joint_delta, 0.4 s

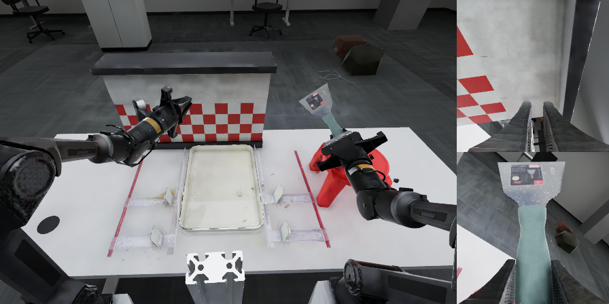R joints -11 70 -13 -12 -48 -33, 324 -328 245, 99 -11 -11, -1 -77 64, 27. L joints -15 96 -51 26 -47 -108, 452 90 290, 83 -56 1, -8 -10 99, 9. Camera -121 -4 637, 72 -4 -70, -5 -100 -1

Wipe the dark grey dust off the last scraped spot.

R522501494652572563473 L500500499512503495499
